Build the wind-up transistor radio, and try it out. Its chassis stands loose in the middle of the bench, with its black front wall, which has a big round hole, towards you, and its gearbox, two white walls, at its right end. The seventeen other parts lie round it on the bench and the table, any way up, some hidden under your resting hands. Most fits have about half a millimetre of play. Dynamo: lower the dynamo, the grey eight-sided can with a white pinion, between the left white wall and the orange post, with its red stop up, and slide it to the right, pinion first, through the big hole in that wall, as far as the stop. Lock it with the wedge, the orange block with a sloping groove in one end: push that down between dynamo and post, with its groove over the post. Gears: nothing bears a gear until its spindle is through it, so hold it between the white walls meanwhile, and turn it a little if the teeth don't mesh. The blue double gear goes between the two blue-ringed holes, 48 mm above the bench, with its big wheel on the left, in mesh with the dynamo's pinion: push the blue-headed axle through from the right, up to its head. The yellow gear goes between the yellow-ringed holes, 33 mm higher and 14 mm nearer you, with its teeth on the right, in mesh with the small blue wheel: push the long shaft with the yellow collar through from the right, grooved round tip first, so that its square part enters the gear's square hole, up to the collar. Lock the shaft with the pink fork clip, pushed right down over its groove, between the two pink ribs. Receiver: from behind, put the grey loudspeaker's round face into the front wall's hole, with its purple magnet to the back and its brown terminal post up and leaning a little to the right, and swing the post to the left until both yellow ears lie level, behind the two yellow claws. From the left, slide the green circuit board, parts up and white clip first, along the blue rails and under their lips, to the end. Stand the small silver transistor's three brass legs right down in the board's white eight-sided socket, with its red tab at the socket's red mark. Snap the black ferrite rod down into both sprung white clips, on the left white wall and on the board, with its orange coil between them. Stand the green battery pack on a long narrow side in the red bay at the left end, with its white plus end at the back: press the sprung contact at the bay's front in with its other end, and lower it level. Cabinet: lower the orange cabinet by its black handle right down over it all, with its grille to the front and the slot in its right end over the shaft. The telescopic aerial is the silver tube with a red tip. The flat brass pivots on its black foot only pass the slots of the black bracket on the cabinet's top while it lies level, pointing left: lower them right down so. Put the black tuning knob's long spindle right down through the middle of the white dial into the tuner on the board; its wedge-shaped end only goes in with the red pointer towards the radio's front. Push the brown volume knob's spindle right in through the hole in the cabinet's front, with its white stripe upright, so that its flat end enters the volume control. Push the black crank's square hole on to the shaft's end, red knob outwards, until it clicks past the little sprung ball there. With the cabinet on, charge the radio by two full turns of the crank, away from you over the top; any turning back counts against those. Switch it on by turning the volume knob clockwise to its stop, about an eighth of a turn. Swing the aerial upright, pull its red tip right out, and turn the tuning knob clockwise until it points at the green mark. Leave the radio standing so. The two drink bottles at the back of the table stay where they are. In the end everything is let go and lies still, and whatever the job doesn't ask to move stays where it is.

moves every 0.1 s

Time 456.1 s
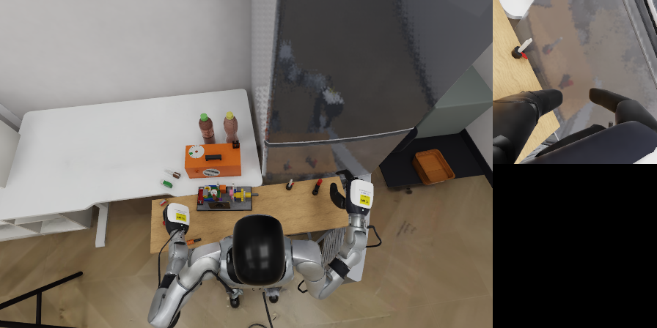C562 R584725348461552576532430564032e560733260 L428767321468593518504483598030e442710243

L489477516500494495500
L481482524499492492500
L475488528499491491500
L470493530498491491500
L474497520497492493500
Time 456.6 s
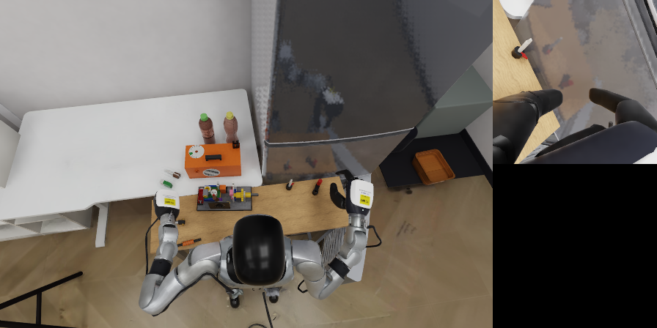C562 R584725348461552576532430564032e560733260 L421761332477596514494484599030e434709252

L473499520498492494500
L471499524498491494500
L468499527499491494500
L473502519498492494500
L477506513498493495500
